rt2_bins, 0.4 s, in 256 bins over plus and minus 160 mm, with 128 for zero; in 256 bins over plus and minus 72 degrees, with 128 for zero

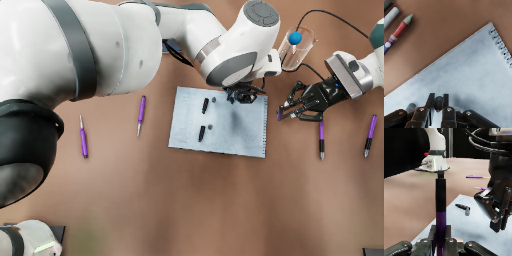R 396 -152 107, -41 86 -30, 90 43 0, 14. L 465 -17 50, 0 -1 -100, -61 -79 1, 14. Camera 111 90 748, 33 2 -94, 6 -100 0

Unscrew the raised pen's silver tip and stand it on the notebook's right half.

0 128 128 128 128 128 128 255 128 128 116 127 128 128 254
